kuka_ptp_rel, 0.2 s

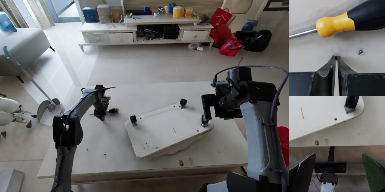R joints -11 86 109 -87 -4 -10, 273 -357 296, 44 -1 -90, -1 -100 1, 87. L joints -10 144 128 -66 1 1, 478 229 17, 15 -4 -99, -19 -98 1, 5. Camera -47 -39 800, 68 -2 -73, -5 -100 -1

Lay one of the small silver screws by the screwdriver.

L: PTP_REL {A1 -0.16, A2 -0.05, A3 -0.27, A4 0.17, A5 -0.46, A6 -0.28}
L: GRIP(0.0)
